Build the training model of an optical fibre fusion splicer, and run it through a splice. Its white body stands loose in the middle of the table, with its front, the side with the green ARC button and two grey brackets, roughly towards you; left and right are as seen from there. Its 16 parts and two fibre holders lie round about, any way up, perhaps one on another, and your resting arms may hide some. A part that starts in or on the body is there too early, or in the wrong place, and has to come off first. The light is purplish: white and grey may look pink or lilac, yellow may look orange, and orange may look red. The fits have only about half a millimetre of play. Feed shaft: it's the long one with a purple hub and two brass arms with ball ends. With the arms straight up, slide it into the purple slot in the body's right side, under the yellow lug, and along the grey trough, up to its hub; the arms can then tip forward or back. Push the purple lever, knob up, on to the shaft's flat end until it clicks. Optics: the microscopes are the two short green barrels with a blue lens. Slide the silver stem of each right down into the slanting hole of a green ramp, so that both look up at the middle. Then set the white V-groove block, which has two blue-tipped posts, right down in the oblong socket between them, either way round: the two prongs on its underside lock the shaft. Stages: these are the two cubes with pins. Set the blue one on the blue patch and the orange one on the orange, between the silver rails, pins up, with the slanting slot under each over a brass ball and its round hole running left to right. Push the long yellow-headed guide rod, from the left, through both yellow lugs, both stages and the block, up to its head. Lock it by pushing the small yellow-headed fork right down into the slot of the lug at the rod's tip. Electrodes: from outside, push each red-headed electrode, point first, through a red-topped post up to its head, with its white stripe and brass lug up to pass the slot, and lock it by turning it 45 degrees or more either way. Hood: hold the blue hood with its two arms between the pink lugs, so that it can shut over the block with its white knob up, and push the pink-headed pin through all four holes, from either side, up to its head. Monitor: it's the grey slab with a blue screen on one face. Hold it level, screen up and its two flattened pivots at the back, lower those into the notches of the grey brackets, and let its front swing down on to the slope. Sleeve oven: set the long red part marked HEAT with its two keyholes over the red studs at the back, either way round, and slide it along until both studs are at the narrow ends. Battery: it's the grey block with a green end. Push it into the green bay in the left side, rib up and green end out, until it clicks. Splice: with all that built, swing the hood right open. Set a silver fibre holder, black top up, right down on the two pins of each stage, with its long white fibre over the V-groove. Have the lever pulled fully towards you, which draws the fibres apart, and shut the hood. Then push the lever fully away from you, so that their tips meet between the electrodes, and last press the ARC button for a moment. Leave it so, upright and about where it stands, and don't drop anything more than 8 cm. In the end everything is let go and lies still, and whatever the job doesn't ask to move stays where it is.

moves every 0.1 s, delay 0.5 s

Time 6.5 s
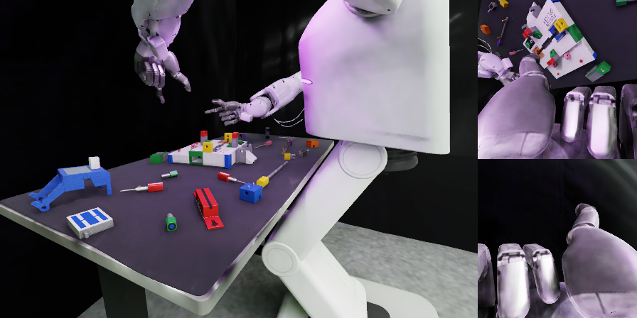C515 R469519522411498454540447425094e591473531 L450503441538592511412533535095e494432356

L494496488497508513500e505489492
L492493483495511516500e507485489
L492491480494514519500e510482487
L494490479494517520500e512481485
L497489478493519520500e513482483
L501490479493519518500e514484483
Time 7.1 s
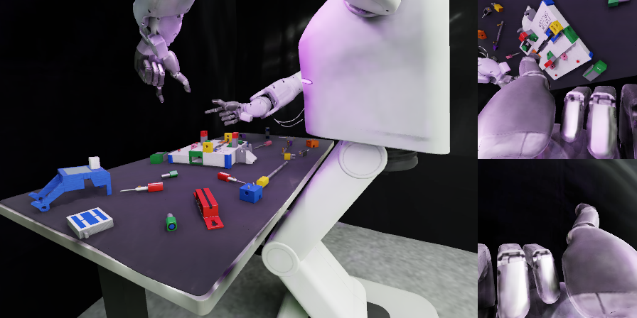C515 R469519522411498454540447425094e591473531 L448502439529596505412524540095e495430354

L504491482493518515500e513486485
L505493484494516512500e512489487
L505496488496512509500e509493489
L503497494497507505500e505496494
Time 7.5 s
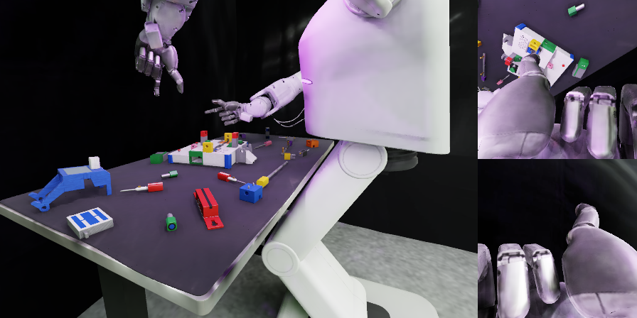C515 R469519522411498454540447425094e591473531 L446499429499600491420504560095e500423348

L502499498499503502500e502498498
hold
hold
hold
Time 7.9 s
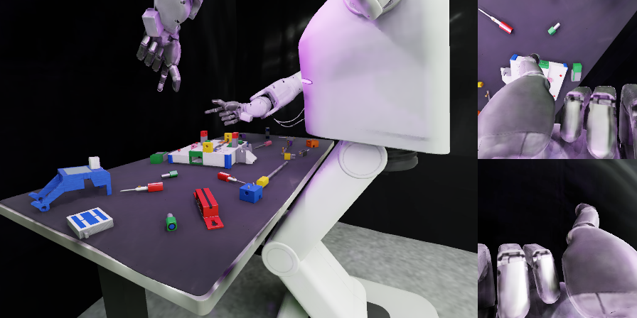C515 R469519522411498454540447425094e591473531 L447496422477596485436497577095e504418343

hold
L501501501497501500500e499497505
L504506502489506499500e496491518
L509512503480511499500e493485535
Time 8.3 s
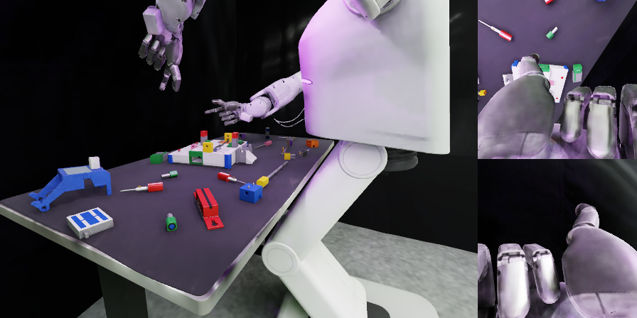C515 R469519522411498454540447425094e591473531 L448496422475596484438497578095e505417343

L513515505473514500500e492482549
L516515507468515500500e494483560
L518513509467515501500e497487566
L519510510468515502500e502492565
L518507511473512502500e505497557
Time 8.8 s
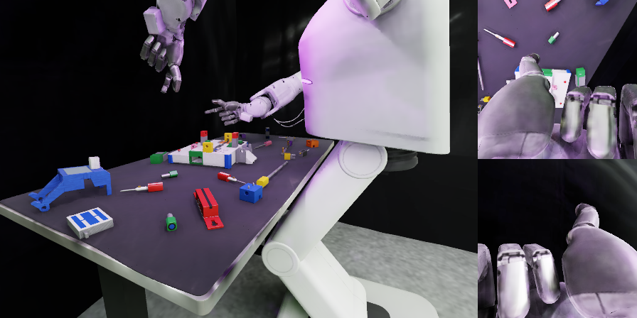C515 R469519522411498454540447425094e591473531 L449498422474592472445510583095e504414351

L516505511479509502500e506500546
L510503507487505501500e505501528
L504501502495502500500e502500510
hold
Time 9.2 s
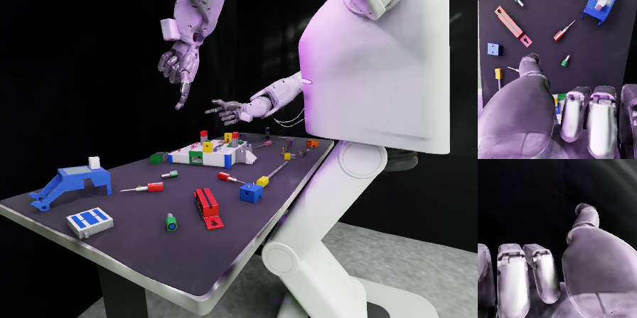C515 R469519522411498454540447425094e591473531 L456503425463570439463549579095e502408374

hold
hold
hold
L491499494503494500500e497502493
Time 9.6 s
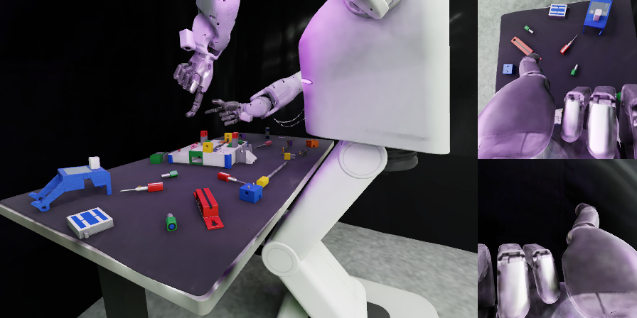C515 R469519522411498454540447425094e591473531 L460504429456555429468564570095e504408389

L467497477510477500500e490508478
L442496452517458500500e484515461
L432498427521447501500e484521449
L436502410520446502500e487524446
L451505411515454501500e493522454
L473505439509470500500e497516471
